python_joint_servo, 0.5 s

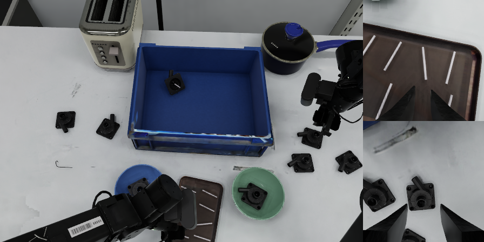R joints -2 112 113 -85 -2 -67, 392 -317 107, 5 5 -100, 90 -43 2, 39. L joints -54 77 40 -23 17 28, 133 22 35, 2 -56 -83, -100 -4 0, 16. Camera 41 32 776, 44 1 -90, 3 -100 0
right.servo_j([-0.042, 1.960, 1.974, -1.486, -0.029, -1.165])
right.gripper.move(0.039)
left.servo_j([-0.939, 1.336, 0.692, -0.398, 0.296, 0.494])
left.gripper.move(0.016)

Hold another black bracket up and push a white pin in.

right.servo_j([-0.080, 1.945, 1.899, -1.464, 0.008, -1.259])
right.gripper.move(0.038)
